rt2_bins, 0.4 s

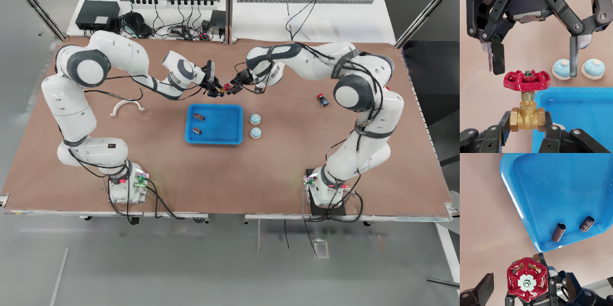R 450 -1 192, -2 71 -71, -96 19 22, 84. L 455 40 152, 1 -71 -70, -100 -2 0, 39. Camera -313 -11 1170, 37 0 -93, 2 -100 1

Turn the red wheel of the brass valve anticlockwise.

0 128 128 128 128 128 128 0 128 128 128 128 129 128 255
